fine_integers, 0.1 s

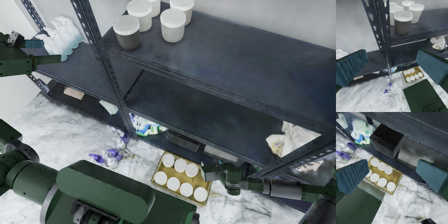R 366 -233 546, 52 28 -81, 46 -89 -1, 86. L 330 386 1154, 78 -28 -56, -34 -94 0, 86. Camera 37 -109 1578, 46 17 -87, 34 -94 0
36592,-23294,54564,-27688,-6736,-8992,8600,32951,38620,115396,26055,-4574,13793,8600

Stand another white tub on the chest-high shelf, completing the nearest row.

36204,-23354,50997,-28083,-5900,-8864,8600,32955,38615,115418,26051,-4558,13795,8600
